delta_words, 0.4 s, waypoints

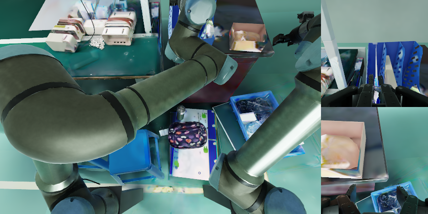R 611 641 664, 6 86 50, 99 0 -13, 71. L 73 385 674, -4 42 91, 100 4 2, 9. Camera 753, -6 90 43, 100 6 0

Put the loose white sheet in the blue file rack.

R right 1 away 1 tipaway 0 close 1 L down 40 away 80 tipleft 2 close 9
